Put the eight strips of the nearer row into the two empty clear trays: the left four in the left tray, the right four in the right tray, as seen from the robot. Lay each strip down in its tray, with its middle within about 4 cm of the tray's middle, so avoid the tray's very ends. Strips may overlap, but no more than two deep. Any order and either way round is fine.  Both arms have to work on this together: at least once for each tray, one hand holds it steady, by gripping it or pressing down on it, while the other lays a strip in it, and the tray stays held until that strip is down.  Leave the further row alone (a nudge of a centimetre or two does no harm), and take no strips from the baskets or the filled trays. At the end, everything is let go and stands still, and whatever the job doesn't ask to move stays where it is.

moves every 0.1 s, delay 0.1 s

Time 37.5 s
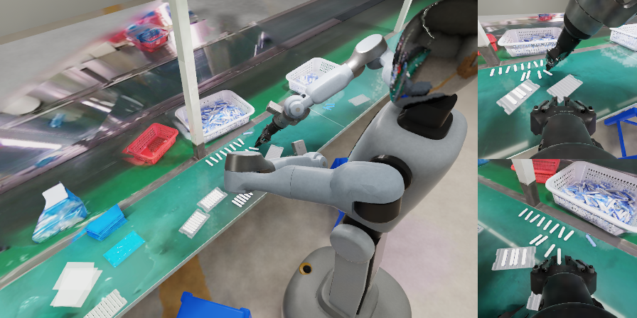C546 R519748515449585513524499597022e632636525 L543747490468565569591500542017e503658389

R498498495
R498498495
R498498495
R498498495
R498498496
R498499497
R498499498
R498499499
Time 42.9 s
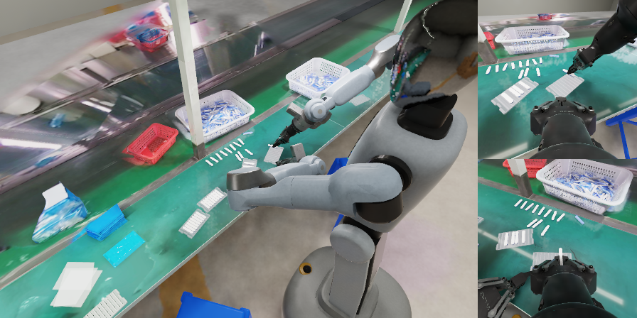C546 R541748512450585519535500594008e651637526 L542752492468564570591500542000e505670383

R504506499 L500502498
R504505499 L500502498e501506494
R504504499 L500502498e501507493
R504504499499501500494 L500502498
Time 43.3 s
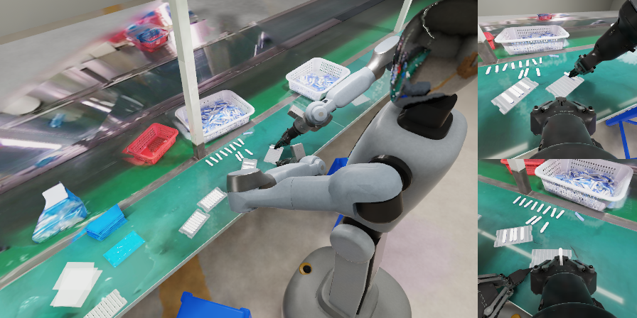C546 R542750512450585519535500594008e651638525 L542752492468564570591500542000e505671382

R504504499 L500502498
R502503499 L500502498
L500502498
L500502498
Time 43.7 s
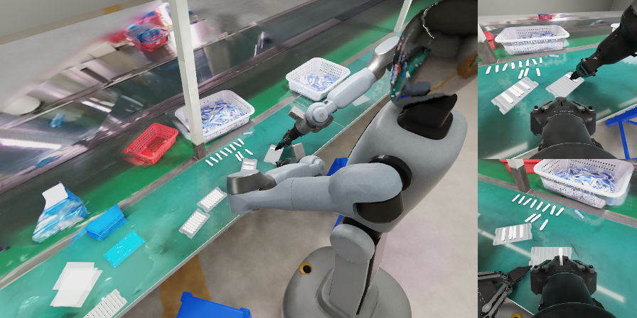C546 R543751512451585519536500593008e652638525 L542752492468564570591500542000e505672382

L500502498
L500502498
L500502498
L500502498
L500502498
L500502498
L500502498
L500502498
L500502498
L500502499
L500502498
R500499500500500500514 L500502498
R500498500500500500511 L500502498
R499492500500501500508 L500502498
R497486500500502500500 L500502498
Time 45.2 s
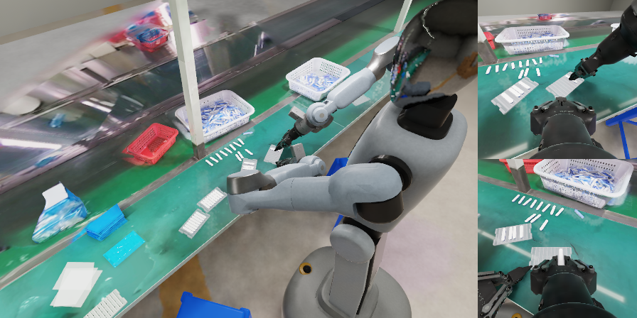C546 R543751512451585519536501593017e651638525 L542752492468564570591500542000e505672382

R482483498499508499500 L500502498
R471485496499513498500 L500502499
R475488496500507500500 L500502499
R477495499500507500500 L500502498e501505494
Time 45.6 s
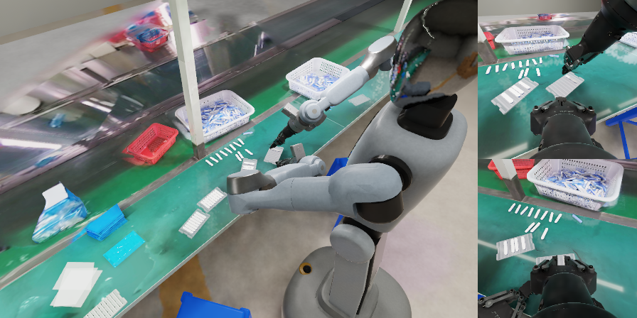C546 R536745510455586523547501588017e643638526 L542752492468564570591500542000e505672382

R472499499499511498500 L500502498e501506494
R466497495499509499500 L500502498
R471499499500509499500e468514495 L500502498
R475502500499509498500e471516493 L500502498
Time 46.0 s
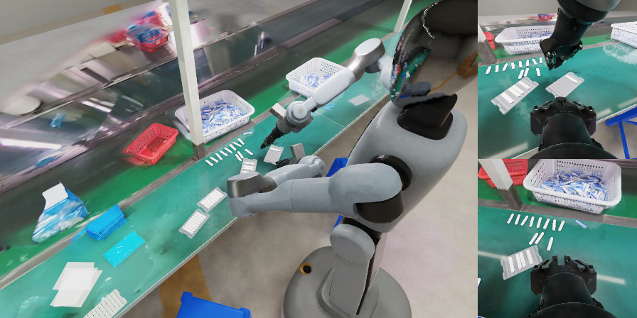C546 R525745509461587529560500580017e628641524 L542752492468564570591500542000e505673381

R476503497499508499500 L500502498
R481502501500507500500 L500502498
R487504499499506499500 L500502499
R490505500499505499500 L500501499
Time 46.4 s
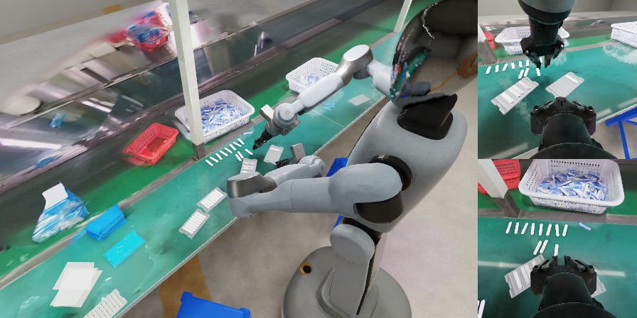C546 R517746508465588531567501574017e619645522 L542752492468564570591500542000e505673380

R491505500500504500500
R494504501500503499500 Le501505495
R495503500500502499500 Le501505495
R495502501500502500500
